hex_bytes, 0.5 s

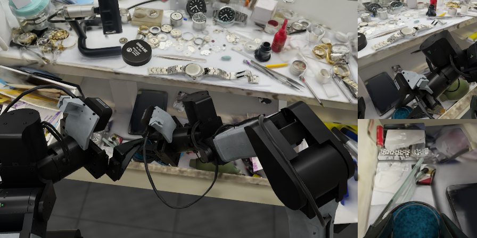R -76 740 437, -86 48 18, 22 2 98, 42. L -105 538 353, 65 29 70, 73 0 -68, 98. Camera 779, 1 82 57, 100 -1 0

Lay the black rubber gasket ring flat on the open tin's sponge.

7F58028058008008009E2800800800800800800009
